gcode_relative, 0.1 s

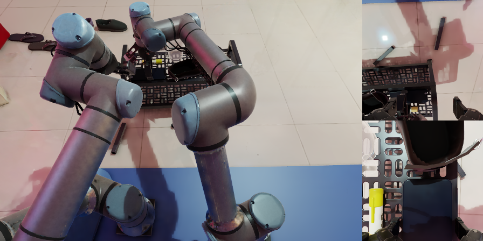R 589 224 244, 0 -1 -100, -99 -12 0, 87. L 376 291 435, 48 0 -88, -2 100 -1, 87. Camera -177 37 985, 56 3 -83, 5 -100 0

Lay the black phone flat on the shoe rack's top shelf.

T1 G91 G1 X-0.1 Y-0.4 Z7.0 A0.0 B0.0 C0.0 S87.6
